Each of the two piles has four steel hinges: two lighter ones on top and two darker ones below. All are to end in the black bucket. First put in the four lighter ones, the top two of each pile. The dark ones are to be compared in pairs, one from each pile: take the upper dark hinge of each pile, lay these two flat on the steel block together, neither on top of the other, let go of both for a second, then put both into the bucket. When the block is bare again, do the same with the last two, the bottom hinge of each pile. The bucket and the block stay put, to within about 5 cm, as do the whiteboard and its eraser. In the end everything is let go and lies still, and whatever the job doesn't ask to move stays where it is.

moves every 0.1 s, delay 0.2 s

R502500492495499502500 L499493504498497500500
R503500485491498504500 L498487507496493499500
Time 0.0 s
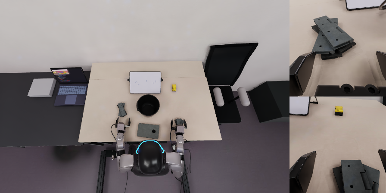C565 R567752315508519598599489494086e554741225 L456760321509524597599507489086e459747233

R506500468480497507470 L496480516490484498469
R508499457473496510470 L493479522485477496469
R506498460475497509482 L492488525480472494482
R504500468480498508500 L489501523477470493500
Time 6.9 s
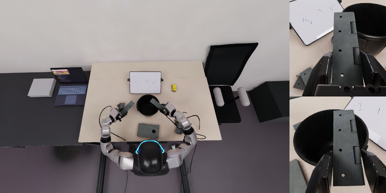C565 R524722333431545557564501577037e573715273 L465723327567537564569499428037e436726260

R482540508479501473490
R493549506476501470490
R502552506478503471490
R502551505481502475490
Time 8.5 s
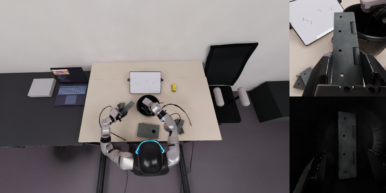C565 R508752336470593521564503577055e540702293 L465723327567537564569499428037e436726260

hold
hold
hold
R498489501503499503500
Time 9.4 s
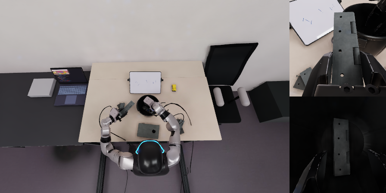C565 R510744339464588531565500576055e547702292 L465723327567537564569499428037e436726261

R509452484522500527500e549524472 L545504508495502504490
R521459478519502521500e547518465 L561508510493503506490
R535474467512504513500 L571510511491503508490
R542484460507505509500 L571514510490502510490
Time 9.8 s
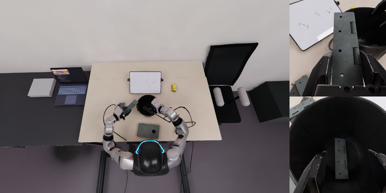C565 R514730336443564551567501574055e564710283 L475722330567539563568500427037e440726266

R550487458505507505500 L559520509487501514490
R550487458505507505500 L545527509484500519490
R547491462505510504500 L524539508479499525490
R545493468507514503500 L512548506476499529490
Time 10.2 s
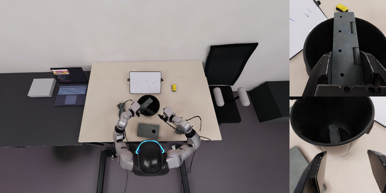C565 R532729322444557560574502567055e579714265 L500723333566552555564499423037e454722281

R538503476506524501500 L503553506477498528490
R535513482506533499500 L502554504479498525490
R530525482502537499500 L500548504485498520490
R530532480500539498500 L498540504490499516490
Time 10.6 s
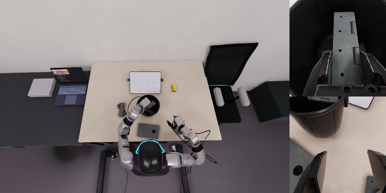C565 R548731311458553574588502548055e583719243 L507737335546581537564498423037e465713289

R530533481499539499500e475525464 L497529504494499511490
R529536479498539499500e469525468 L497519504497500508490
R530537479498540499500 L497509504500500506490
R528536479498539498500 L498502503501500504490
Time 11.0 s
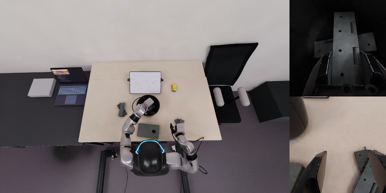C565 R558742305497553585600502502055e574730231 L507750336533591525565496424037e472710291

R523529482497530498500 L500499502502501503519
R517522485497521498500 L500498502502501503519
R510514489498511498500 L500498501502501503513e500493501
R504508492498505499500 L500499501501501503500e500494501
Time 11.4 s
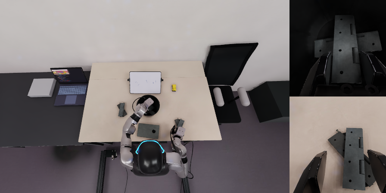C565 R567752300533553578591502460055e561739225 L507752336531592524566497425047e473710291

R500504494e505495494 L503491500502501498500
R498504495e507494495 L504483502504500495500
R497504495 L504463503511500487500
R497505494 L504450502516500480500
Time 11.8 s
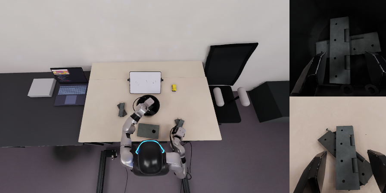C565 R570754299540552575588500453055e559739224 L507750337531591526565500424054e472709291

R499503495 L502444498521500474500
R499501498 L501443495524501471500
L486453494522493476500
L473462495520486482500
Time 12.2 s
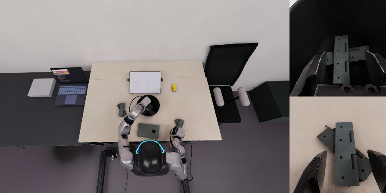C565 R569755298540554574588500453055e560738223 L507736338550575543566499425054e464713288

Re508495499 L454478496513475490500e488527482
Re508495499 L441489497508468495500e482518482
L436497495503466498500
L437500493502466498500
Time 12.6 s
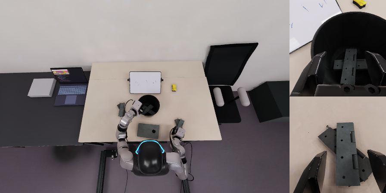C565 R569755298539554575589500454055e561737223 L495725337549554569581500442054e457725282

L444511494501474499500
L446522496500480500500
L452536499500489501500e463507457
Re507495500 L457545501500495501500e465504453
